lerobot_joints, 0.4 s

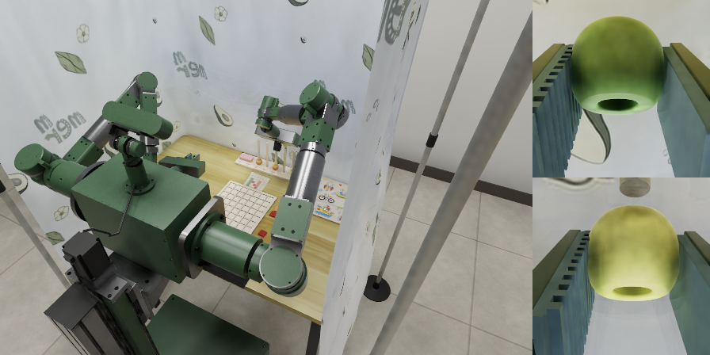R joints 24 98 -36 -71 78 53 -91, 661 -77 169, 71 1 -71, -2 100 -1, 26. L joints -23 97 52 -140 -44 108 9, 453 229 124, 91 25 -34, -26 97 1, 26. Camera -395 -529 997, 66 34 -67, 46 -89 0
{"right_j1.pos": 24.5, "right_j2.pos": 98.0, "right_j3.pos": -36.3, "right_j4.pos": -71.3, "right_j5.pos": 78.2, "right_j6.pos": 52.8, "right_j7.pos": -91.0, "right_grip.pos": 31, "left_j1.pos": -23.1, "left_j2.pos": 96.9, "left_j3.pos": 52.4, "left_j4.pos": -139.9, "left_j5.pos": -44.4, "left_j6.pos": 107.5, "left_j7.pos": 9.1, "left_grip.pos": 30}

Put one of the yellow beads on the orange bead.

{"right_j1.pos": 26.7, "right_j2.pos": 97.3, "right_j3.pos": -34.9, "right_j4.pos": -75.5, "right_j5.pos": 77.9, "right_j6.pos": 49.7, "right_j7.pos": -93.6, "right_grip.pos": 17, "left_j1.pos": -23.1, "left_j2.pos": 96.9, "left_j3.pos": 52.4, "left_j4.pos": -139.9, "left_j5.pos": -44.4, "left_j6.pos": 107.5, "left_j7.pos": 9.1, "left_grip.pos": 17}
